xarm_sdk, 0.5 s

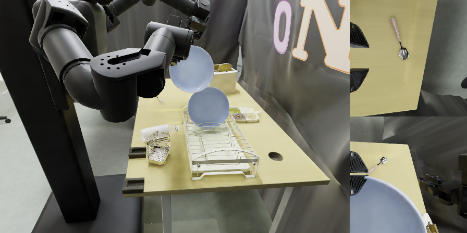R 323 79 365, 6 89 -45, 96 -17 -21, 4. L 380 416 299, -39 44 -81, 3 89 46, 32. Camera 269 -828 614, 7 86 -50, 100 -8 0
right.set_servo_cartesian([322.6, 79.2, 364.6, -155.0, -60.2, 57.9])
right.set_gripper_position(31)
left.set_servo_cartesian([379.6, 415.8, 298.9, 150.3, -21.1, -170.6])
left.set_gripper_position(253)

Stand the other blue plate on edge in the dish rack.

right.set_servo_cartesian([347.2, 64.8, 357.5, -146.7, -60.6, 46.7])
right.set_gripper_position(0)
left.set_servo_cartesian([379.5, 415.8, 298.8, 150.2, -21.0, -170.6])
left.set_gripper_position(262)
